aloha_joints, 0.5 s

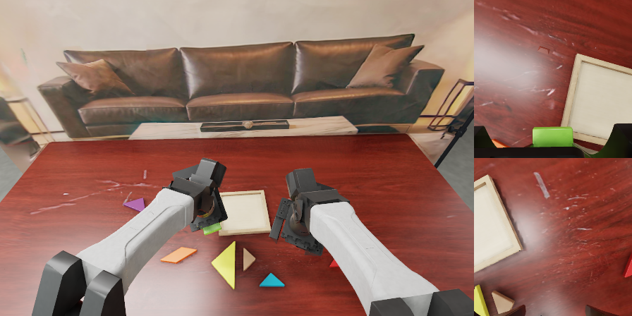R joints 8 108 85 -45 6 29, 403 -164 84, 38 -5 -92, -36 -93 -10, 73. L joints -22 123 104 -42 -15 -39, 472 52 83, 53 7 -85, 33 -94 12, 44. Camera 72 -33 702, 73 1 -68, 1 -100 -1
[-0.384, 2.144, 1.814, -0.742, -0.269, -0.681, 0.60, 0.133, 1.891, 1.491, -0.791, 0.099, 0.498, 0.99]

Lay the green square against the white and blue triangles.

[-0.574, 2.118, 1.853, -0.911, -0.403, -1.129, 0.45, -0.007, 1.876, 1.481, -0.796, 0.141, 0.650, 1.00]
